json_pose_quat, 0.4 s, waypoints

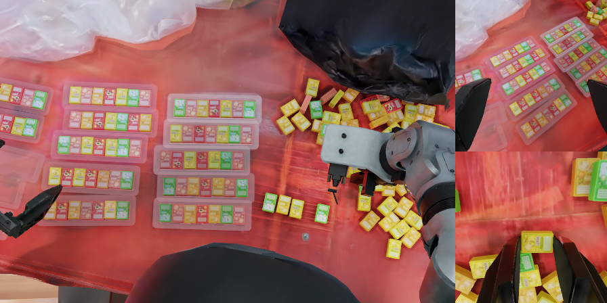R 301 -105 11, -3 26 -97, 100 4 -2, 24. L 152 276 180, 74 -32 -59, -35 -93 5, 82. Camera 103 27 799, 21 6 -98, 29 -96 0
{"right": {"position": [0.301, -0.105, 0.011], "rotation": [0.099, -0.687, -0.715, -0.084], "gripper": 0.024}, "left": {"position": [0.152, 0.276, 0.180], "rotation": [0.105, 0.880, -0.149, 0.439], "gripper": 0.082}}

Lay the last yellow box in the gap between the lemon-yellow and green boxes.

{"right": {"position": [0.305, -0.108, 0.014], "rotation": [0.095, -0.691, -0.711, -0.088], "gripper": 0.015}, "left": {"rotation": [0.105, 0.880, -0.150, 0.439]}}
